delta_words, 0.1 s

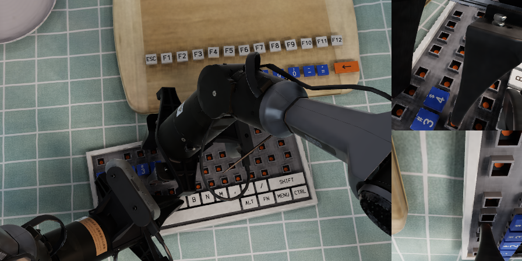R -78 837 245, -48 87 -11, 19 -2 -98, 43. L -53 841 187, 68 57 46, 56 0 -83, 0. Camera 872, -2 94 33, 100 3 0

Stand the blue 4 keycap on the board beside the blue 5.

R right 1 down 2 near 4 ccw 1 open 1 L left 4 down 7 near 3 tipnear 1 tipleft 2
